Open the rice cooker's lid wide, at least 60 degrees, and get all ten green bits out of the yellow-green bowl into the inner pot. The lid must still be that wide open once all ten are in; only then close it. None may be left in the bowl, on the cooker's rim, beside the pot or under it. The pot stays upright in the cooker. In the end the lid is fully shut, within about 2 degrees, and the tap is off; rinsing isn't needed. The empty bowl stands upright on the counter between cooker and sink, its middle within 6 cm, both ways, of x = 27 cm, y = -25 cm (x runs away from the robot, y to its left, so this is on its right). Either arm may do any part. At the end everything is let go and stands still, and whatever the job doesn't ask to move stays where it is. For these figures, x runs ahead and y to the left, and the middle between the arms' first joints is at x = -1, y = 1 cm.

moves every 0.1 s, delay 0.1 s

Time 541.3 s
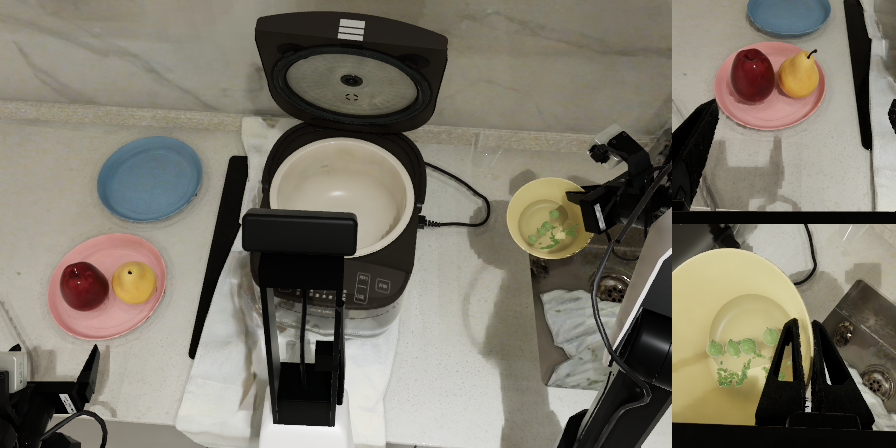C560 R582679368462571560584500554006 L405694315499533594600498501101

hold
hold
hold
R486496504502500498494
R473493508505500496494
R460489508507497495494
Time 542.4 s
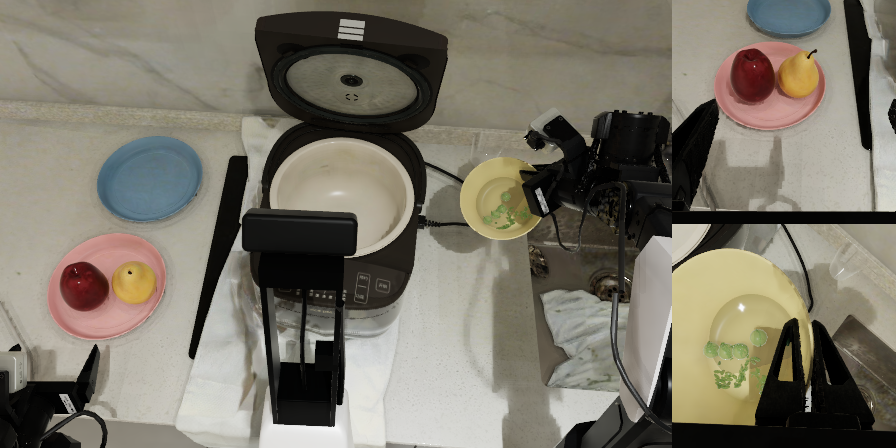C560 R564675375471567568584484552006 L405694315499533594600498501101

R470498504504497498494
R470499504503497498494
R468501507504499497494
R457501509505497497494
R470503505502498498494
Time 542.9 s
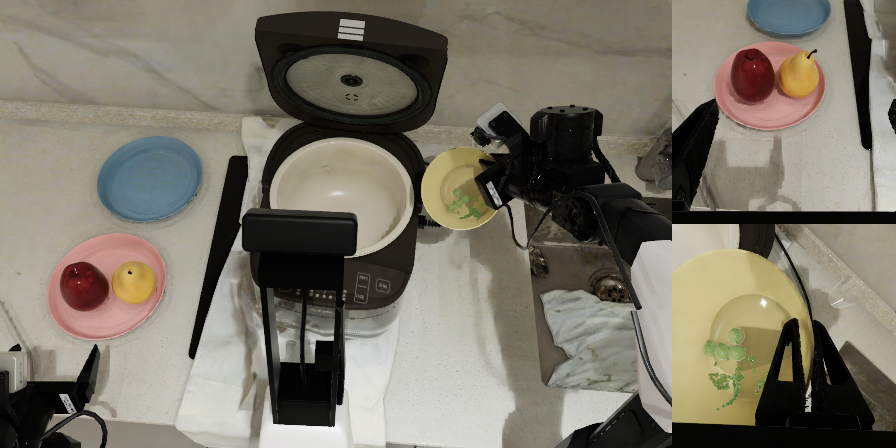C560 R550673378474563573582473551006 L405694315499533594600498501101

R469504505502498498494
R467501509504499496494
R457500510505497496494
R470503506503498498494
R470504506503498498494
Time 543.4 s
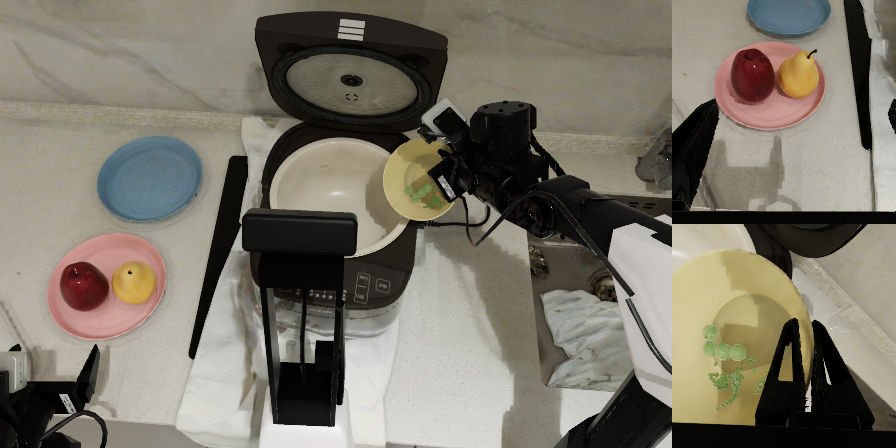C560 R535673382477560577579466551006 L405694315499533594600498501101

R467503509504499496494
R458501510505498496494
R470504506503498497494
R470506507505498494494
R468504511510500491494
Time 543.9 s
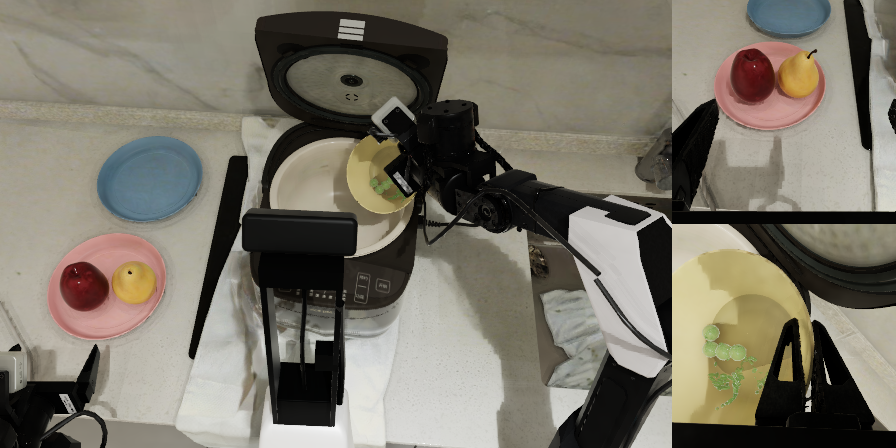C560 R523673386480556580576457549006 L405694315499533594600498501101

R466503509509499493494
R469508505508497491494
R473507506511497488494
R477502502513495488494
R480503497511494487494
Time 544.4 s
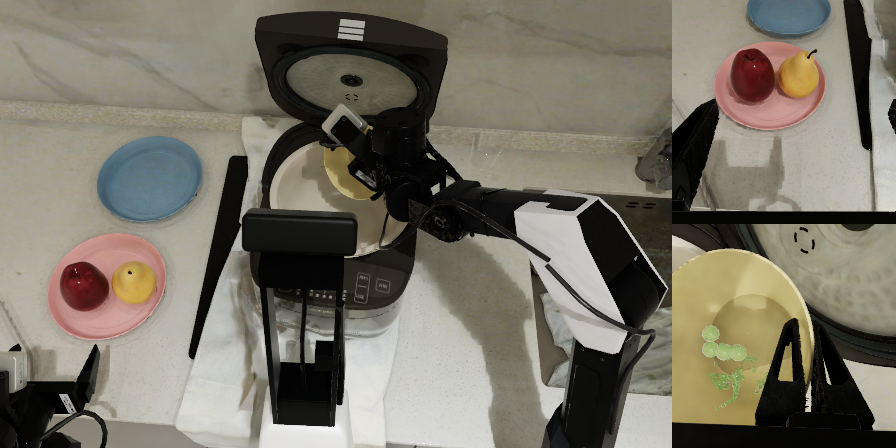C560 R511671391486542590565435540006 L405694315499533594600498501101

R484502494511494486494
R484499494512494486494
R485500494511494487494
R485501493510494487494
R486502492510494486494
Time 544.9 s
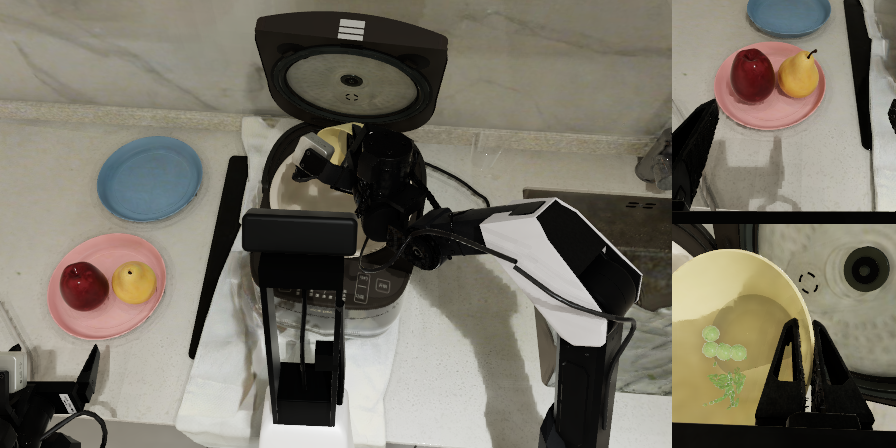C560 R504670390484528595544416532006 L405694315499533594600498501101

R487502491510495485494
R487504491510495485494
R487504490509495485494
R488505490508495486494
R489505491507495488494
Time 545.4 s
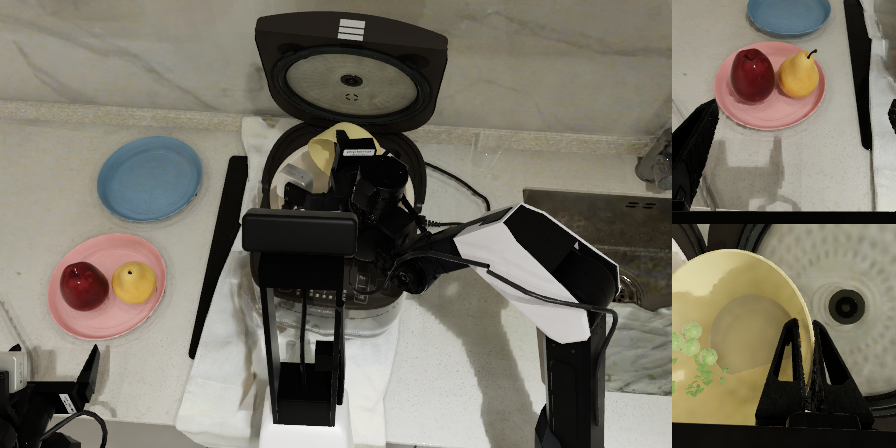C560 R499669387481514597513402517006 L405694315499533594600498501101

R490505492506496490494
R491506493505497491494
R490507493504497490494
R491507493504496490494
R492506494503497493494
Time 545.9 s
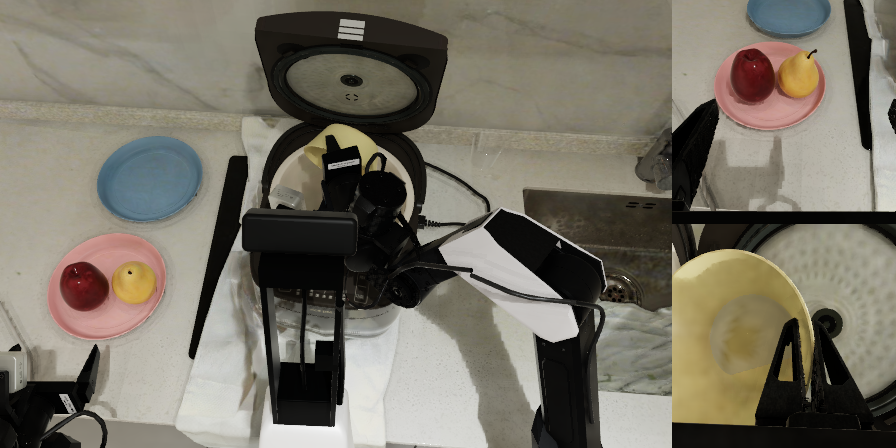C560 R495668384477507597495400506006 L405694315499533594600498501101

R496505496501499496494
R497505497
R498504498
R498504498
R499504498
